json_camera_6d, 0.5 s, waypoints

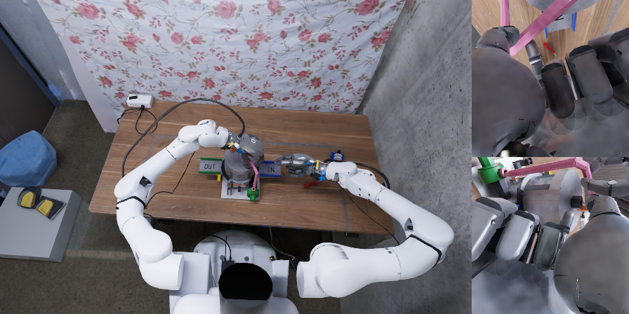R 174 26 1144, -97 25 0, 2 9 -100, 22, tips -57 -147 228, -55 -177 229, -21 -142 134, -1 -145 130, 17 -145 120. L 75 41 1155, -4 53 85, 87 -40 29, 10, tips -71 157 212, -72 177 214, -35 150 115, -15 151 116, 7 157 113. Camera 1264, 2 -51 -86
{"right": {"position": [0.174, 0.026, 1.144], "rotation": [0.252, 0.963, 0.091, 0.023, 0.088, -0.996], "gripper": 0.022, "thumb": [-0.057, -0.147, 0.228], "index": [-0.055, -0.177, 0.229], "middle": [-0.021, -0.142, 0.134], "ring": [-0.001, -0.145, 0.130], "little": [0.017, -0.145, 0.120]}, "left": {"position": [0.075, 0.041, 1.155], "rotation": [-0.489, -0.750, 0.445, 0.871, -0.397, 0.289], "gripper": 0.010, "thumb": [-0.071, 0.157, 0.212], "index": [-0.072, 0.177, 0.214], "middle": [-0.035, 0.150, 0.115], "ring": [-0.015, 0.151, 0.116], "little": [0.007, 0.157, 0.113]}}

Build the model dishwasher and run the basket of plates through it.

{"right": {"position": [0.173, 0.026, 1.144], "rotation": [0.254, 0.963, 0.091, 0.024, 0.088, -0.996], "gripper": 0.025, "thumb": [-0.057, -0.148, 0.228], "index": [-0.055, -0.176, 0.229], "middle": [-0.021, -0.142, 0.134], "ring": [-0.001, -0.145, 0.130], "little": [0.017, -0.145, 0.120]}, "left": {"position": [0.071, 0.042, 1.151], "rotation": [-0.489, -0.749, 0.447, 0.871, -0.389, 0.301], "gripper": 0.000, "thumb": [-0.072, 0.157, 0.213], "index": [-0.072, 0.177, 0.214], "middle": [-0.035, 0.150, 0.115], "ring": [-0.015, 0.151, 0.116], "little": [0.007, 0.157, 0.113]}}
